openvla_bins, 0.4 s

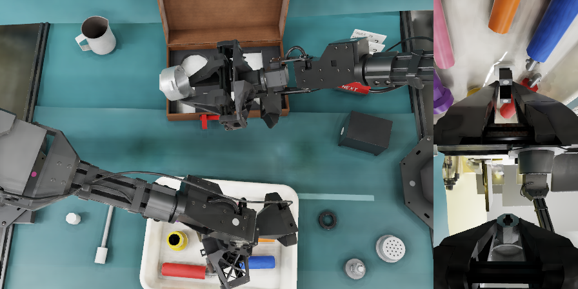R -50 -92 674, -95 12 29, 2 95 -32, 23. L -9 200 725, -20 40 89, 33 89 -32, 13. Camera 792, -2 -30 -95

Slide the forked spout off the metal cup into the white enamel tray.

127 127 126 128 126 128 0 131 130 131 127 130 127 0
